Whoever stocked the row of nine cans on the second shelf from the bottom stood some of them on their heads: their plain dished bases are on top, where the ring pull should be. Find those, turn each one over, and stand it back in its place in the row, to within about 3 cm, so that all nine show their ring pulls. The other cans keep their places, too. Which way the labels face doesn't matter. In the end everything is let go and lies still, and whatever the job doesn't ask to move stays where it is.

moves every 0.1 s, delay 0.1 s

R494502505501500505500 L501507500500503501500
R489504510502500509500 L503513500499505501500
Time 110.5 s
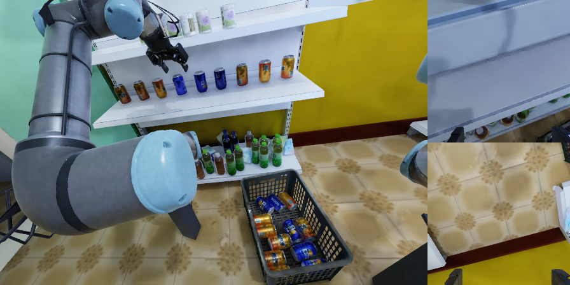C537 R689542371514589544405499533088 L456540426515588545594502465087

R473509523504501523500 L506532501499512503500
R459513535505502534500 L510547501498518504500
R445516546506502546500 L512563502498524506500
R436517554506503554500 L513574503498528506500
R430517558505503558500 L511581507499530505500
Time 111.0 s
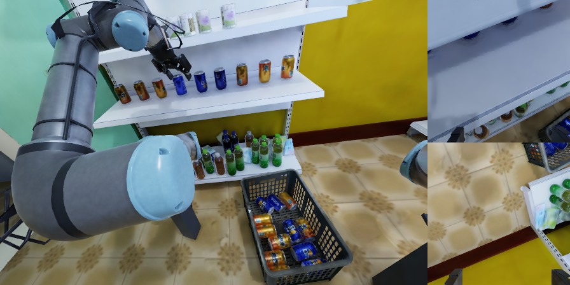C537 R680545379491587548409473533088 L458550426518589541588504453087

R428516560505504561500 L509584510500531504500
R428515561504504562500 L502577521503528499500
R428514562503505563500 L495568531505524495500
R428513563501506563500 L485550543510517490500
R428512564500506563500 L477535553514511486500
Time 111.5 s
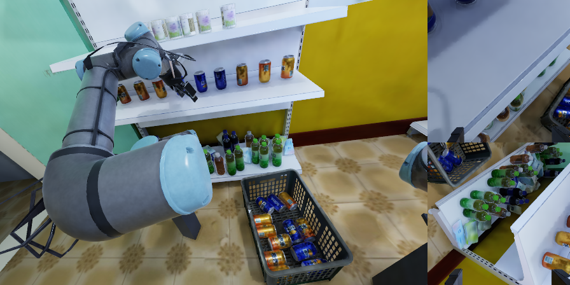C537 R656551399440560553449420532088 L459575431529589535569506427087

R426511565498508563500 L469520560519505483500
R425511567497510563500 L463508564522500480500
R422513570494513561500 L457499565526495478500
R421515572491516559500 L453493565529492476500
R420518573487519555500 L449488562532489475500
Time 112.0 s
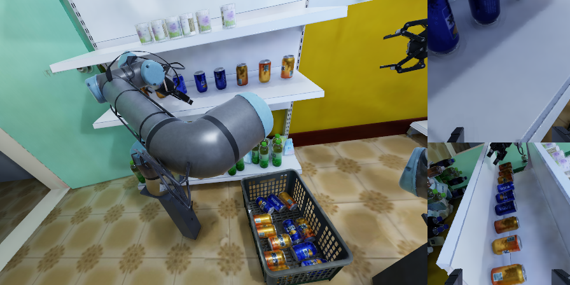C537 R633554419421513560511407536088 L450580449547573550567507426087

R419521574483521551500 L446484560534486475500
R420525574479524545500 L444483555535483475500
R420529574476526541500 L443482550536481476500
R419531573474528536500 L442483544535478477500
R418531572472529533500 L442484540533476478500
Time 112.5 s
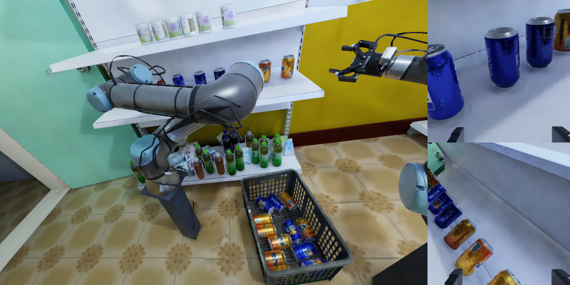C537 R611558440435489575559431541088 L437576465554541574578510438087

R417531569471530531500 L442486535529473480500
R416531566471531529500 L441488532525470482500
R414532563472533529500 L440493528517468485500
R413533561473535528500 L443496525512469487500
R432526544479527521500 L453501519505474491500
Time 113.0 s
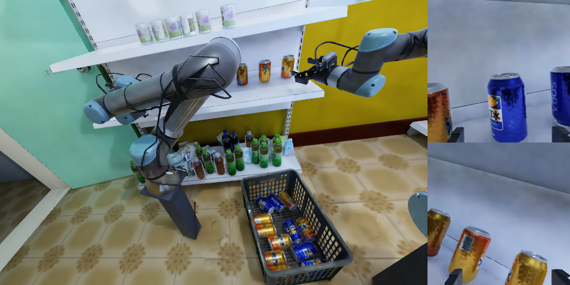C537 R587566461464497593589467533088 L420571475535505593593507465087

R433526540482527520500 L452508517496474494500
R433526538484528520500 L450514516488474496500
R441524533487525517500 L455517513484478498500
R448521528490523515500 L461518510483482499500
R464515518493516510500 L473514505487489500500
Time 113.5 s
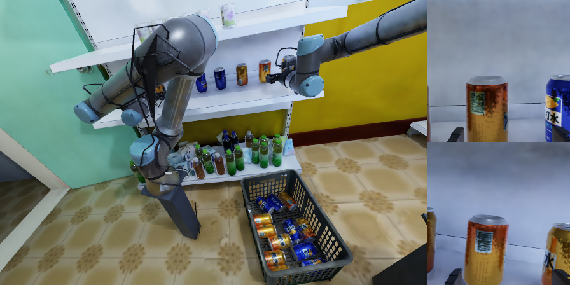C537 R566574475492511599599493509088 L405572481508506599600500492087

R477510510496510506500 L484509503491493500500
R487505505498505503500 L491505501495497501500
R494503502499502502500 L496502501497498501500
R497502501 L498501500
R498501501
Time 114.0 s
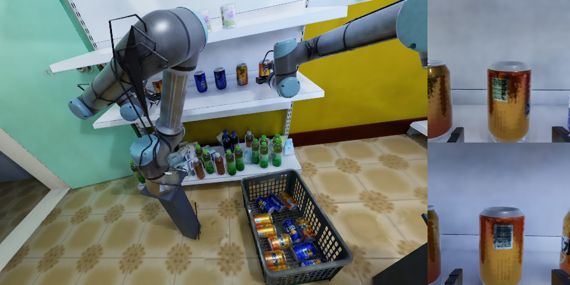C537 R559577478502516599600500498088 L400575482501515599600500499087

hold
hold
hold
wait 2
R501503507 L501502509500502499500
R501506515499500500500 L502505517499503499500
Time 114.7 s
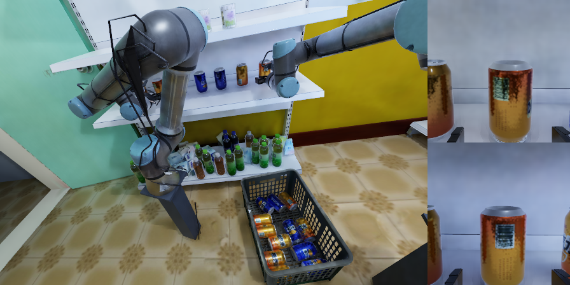C537 R559577479502516599600500498088 L400575482500516599600500500087

R501512531498500500500 L504511534498505499500
R501518545497501499500 L506516549497506500500
R501520553496501500500 L507518557497506500500
R502521557497501500500 L508518562497505500500
R502518549 L507515554498504500500
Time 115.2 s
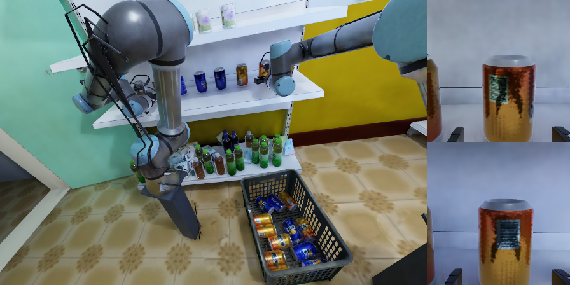C537 R558581488502518598600500498088 L401579492505518598600500495087

R502514541 L506512545
R502509528499500500464 L504509532499501500464
R502506519499500500464 L502506521500500500464
R502503511499500500464 L501503512500500500464
R501502506 L500502506
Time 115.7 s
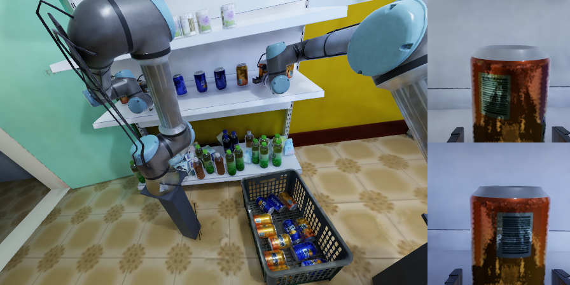C537 R559585499502520598600500498083 L403582504508520598600500492081

R501501503500500500474 L500501503500500500476
R501501502500500500485 L500501502500500500485
R501501501500500500485 L500501501500500500485
R501501501500500500485 L500501500500500500485
hold
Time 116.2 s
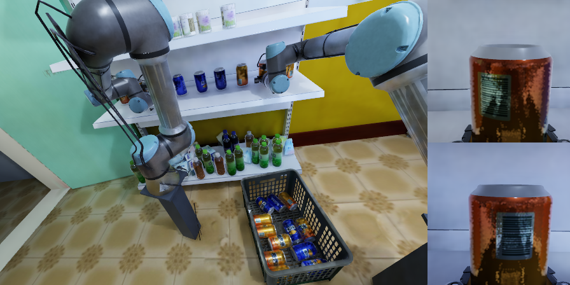C537 R559585500502520598600500498067 L403582506508520598600500492067

R500494498502501502490 L499494498501500502490
R499487496503501505490 L499487496503501504490
R496476494507503516490 L496476494507502516490
R492465492510504527490 L494466493511504526490
R487455492514506546490 L489460494515506546490
R483452493516507562490 L485457494518507561490
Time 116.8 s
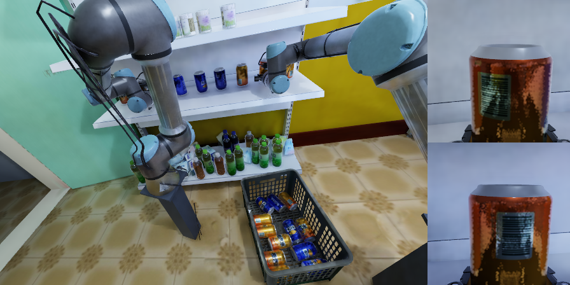C537 R558582500503516599599511496067 L402577505507516599599511491067

R481453493516506578490 L483459495519506577490
R480456494515505588490 L483461496519505587490
R483462495514503595490 L485468497518503594490
R486468496512501599490 L488473498516501598490
R491474498510500602490 L493480500514500600490
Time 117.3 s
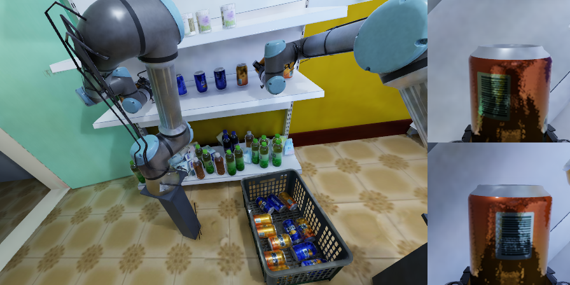C537 R554570498502503600563578496067 L397566504507502600561579494067

R495478500509498605490 L497484501513499601490
R501483502507498608490 L502489503511498602490
R505486504506497612490 L507492505510497604490
R511489507505496614490 L512495507509496606490
R516491509504496617490 L517496508509496609490
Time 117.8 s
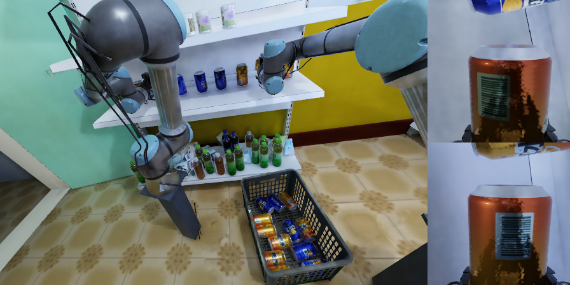C537 R552566499503497600478597503067 L396562504507496600471596505067

R520492511503496614490 L519498510508496605490
R522494512503496611490 L521500511507496602490
R520496511502497597490 L520503511506497588490
R518498511501497583490 L517505510504497575490
R514498508501498563490 L513504508503498555490
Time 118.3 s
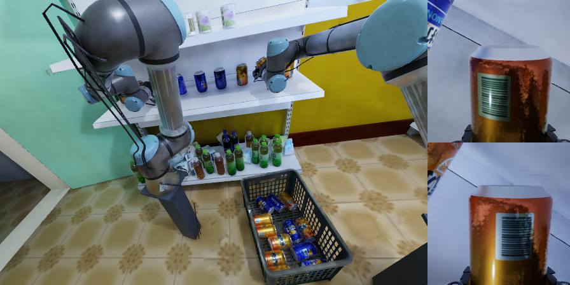C537 R556565501502497600411545503067 L400561506507496600408539508067

R510498506500499543490 L509503505502499536490
R505497503500499524490 L505502503501500520490
R502497501500500512490 L502501501500500510490
R501497500500500506490 L501500501500500505490
R500497500
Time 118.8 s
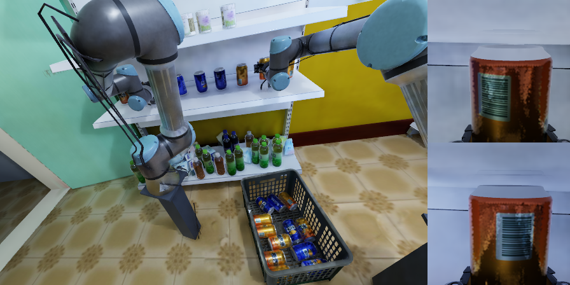C537 R559565503502498600400502502067 L403562508508497600400502508067

R500498500
R500498500
hold
hold
hold
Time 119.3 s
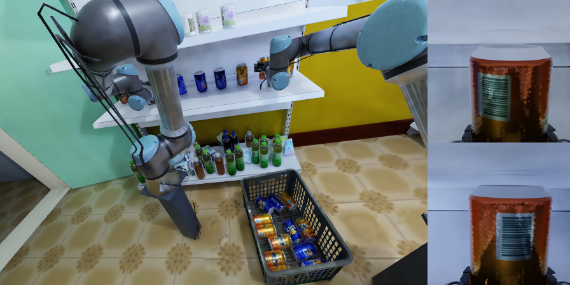C537 R560565503503498600400499502067 L403562508508497600400500508067

hold
R499502501 L500503502
R499504504499500499490 L500505504498500499490
R499506505 L500508506
R499509507498499499490 L500509507497500500490
R500509506 L500508506
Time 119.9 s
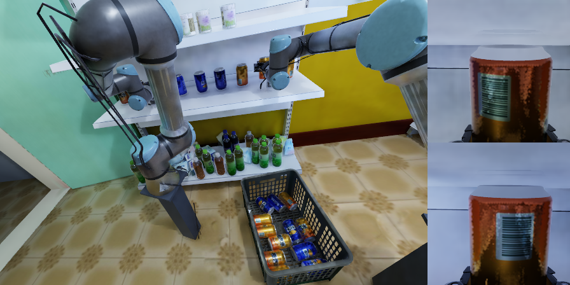C537 R559565504503499600400501503067 L403564509508498600400501508067

R500508505 L500507505
R501506504499500500521 L500505503499500501521
R500505503499500500521 L500503502500500500521
R500504502499500501521 L500502501500500500521
R500503501499500501521 L500501501500500500521
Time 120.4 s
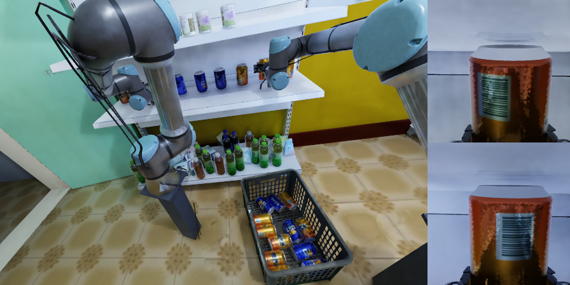C537 R559566505502500600400501502068 L403565510508500600400501508069

R501503501500500501518 L500501500500500500516
R501504501
R501504501
R500503500
R500503500
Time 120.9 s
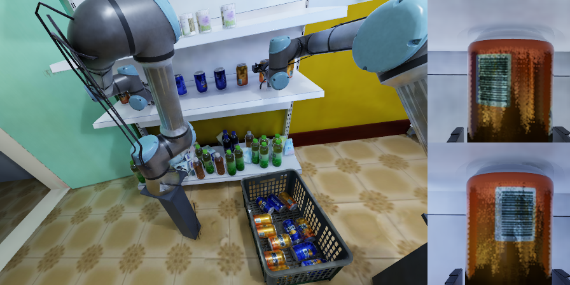C537 R559567505502500600400500502087 L403565510508500600400501508088

hold
hold
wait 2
R500498492499500500500 L500499492
R500497485 L499497484500499501500
R499494464498501500500 L499494462499497501500
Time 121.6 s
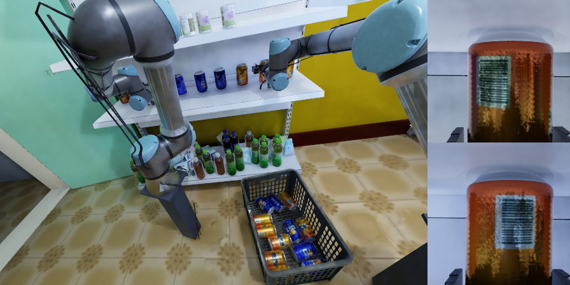C537 R559568505502500600400500502087 L403565510508500600400501508088

R498490445 L500492443499496501500
R497488430 L517490434499495500500
R496487421499500500500 L535489431499495500500
R497488430 L560492445500496500500
R498490441502500500500 L579496459
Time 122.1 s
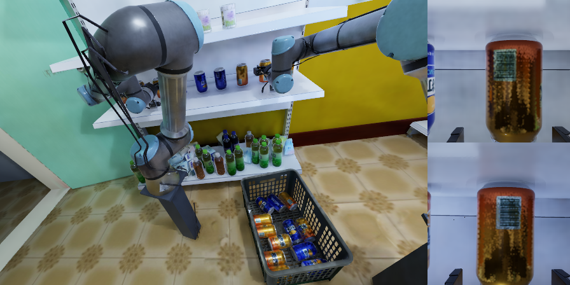C537 R559566489503502600400501503087 L406562494504501600400500504088

R499493460 L592500471500500500500
R499495475 L599501477
R499496486 L602502479500503500500
R499496493 L604501479500504500500
R499497497 L602501479501504500500
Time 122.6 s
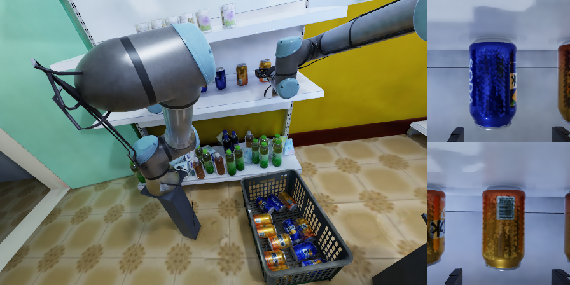C537 R559565477503500600400500503087 L433562485503501600400500503088

R500498499 L600500479501504500500
L583500482501503499500
R500500502 L567500485
R500500503 L545499490
R500500503 L527499494
